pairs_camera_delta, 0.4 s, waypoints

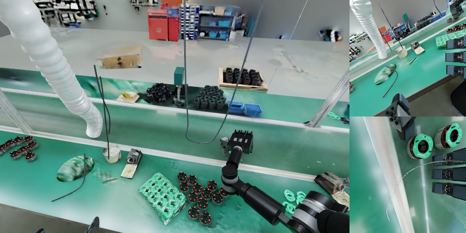R 341 214 961, 9 87 48, -92 25 -29, 73, tips -113 -55 138, -129 -136 137, -105 -158 137, -80 -175 129. L -408 396 578, -29 -32 90, 95 -18 25, 114, tips -111 41 144, -161 175 130, -136 197 130, -109 215 122. Base. Camera 819, 0 -75 -66

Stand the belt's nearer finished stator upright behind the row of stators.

R: position x=+0 y=+4 z=+4 rotation rx=-0.2 ry=-0.2 rz=-0.1 grip=-1 thumb thumb_x=+0 thumb_y=+0 thumb_z=+0 index index_x=+0 index_y=+0 index_z=+0 middle middle_x=+0 middle_y=+0 middle_z=+0 ring ring_x=+0 ring_y=+0 ring_z=+0 | L: position x=+0 y=+0 z=-1 rotation rx=+0.1 ry=+0.0 rz=-0.1 thumb thumb_x=+0 thumb_y=+0 thumb_z=+0 index index_x=+1 index_y=-1 index_z=+0 middle middle_x=+1 middle_y=-1 middle_z=+0 ring ring_x=+0 ring_y=+0 ring_z=+0 | base forward=+0 left=+0 turn_left=+0.0
